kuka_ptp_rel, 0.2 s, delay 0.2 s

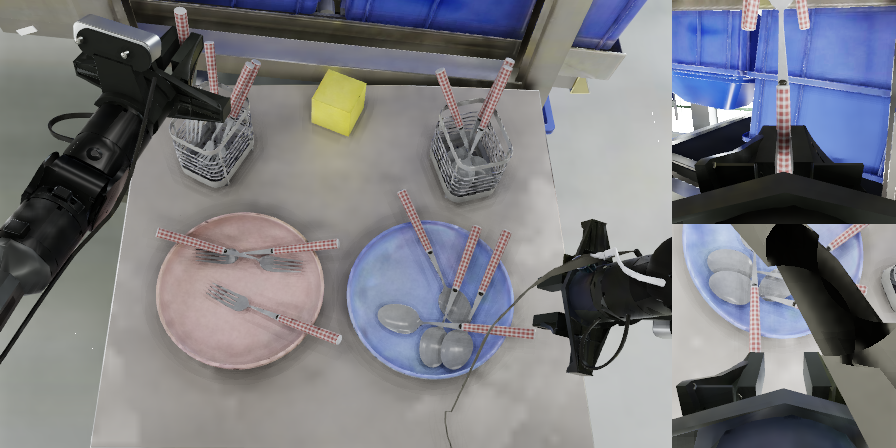R joints -6 78 -52 22 58 82, 275 -258 106, 23 27 -93, 97 -18 19, 32. L joints -15 94 -71 19 -9 -16, 503 155 264, 93 -32 -17, 32 95 1, 10. Camera -2 8 860, 44 -3 -90, 1 -100 3

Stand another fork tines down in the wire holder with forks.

R: PTP_REL {A1 0.13, A2 -0.03, A3 -0.22, A4 -0.29, A5 0.18, A6 0.02}
R: GRIP(31.8)
L: PTP_REL {A1 -0.02, A2 -0.06, A3 0.01, A4 0.55, A5 0.33, A6 -0.56}
L: GRIP(0.0)
